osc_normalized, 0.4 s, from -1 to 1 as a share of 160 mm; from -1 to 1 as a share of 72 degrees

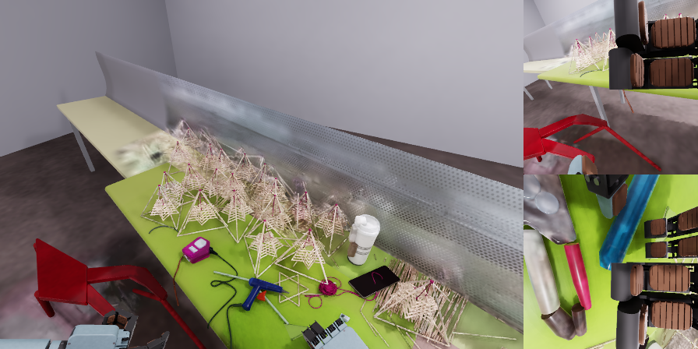R 342 -166 16, 16 -5 -99, -98 -12 -15, 41, tips -72 -73 108, -79 -122 116, -58 -137 114, -14 -82 63, 5 -92 53. L 362 359 75, 82 32 -47, 32 -94 -7, 147, tips -81 47 121, -118 210 87, -92 222 82, -12 82 61, 8 92 52. Base. Camera 53 -2 788, 83 0 -55, 1 -100 1

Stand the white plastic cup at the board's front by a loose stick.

[0.104, -0.112, 0.233, 0.009, 0.010, -0.012, 0.38, 0.000, 0.000, 0.000, 0.000, 0.000, 0.000, 0.000, 0.000, 0.000, 0.000, 0.000, 0.000, 0.000, 0.000, 0.000, 0.000, 0.000, 0.000, 0.000, 0.000, 0.000, -1.00, 0.000, 0.000, 0.000, 0.000, 0.000, 0.000, 0.000, 0.000, 0.000, 0.000, 0.000, 0.000, 0.000, 0.000, 0.000, 0.000, 0.000, 0.000]
